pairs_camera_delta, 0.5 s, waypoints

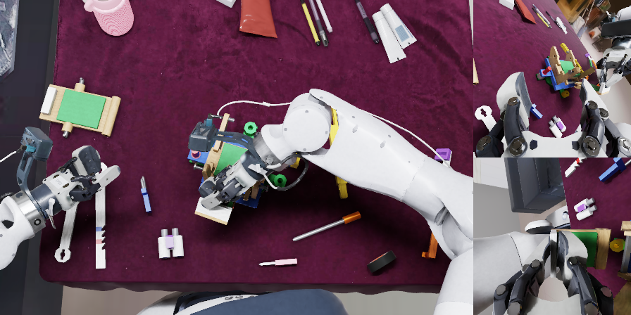R -54 83 1149, -72 58 39, 17 -40 90, 8. L -237 9 1151, 76 -53 38, 60 35 -72, 70. Camera 1326, 0 -24 -97

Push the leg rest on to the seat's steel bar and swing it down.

R: position x=+9 y=-1 z=+26 rotation rx=+0.3 ry=+2.5 rz=-2.7 grip=-8 | L: position x=+0 y=+0 z=+0 grip=-1
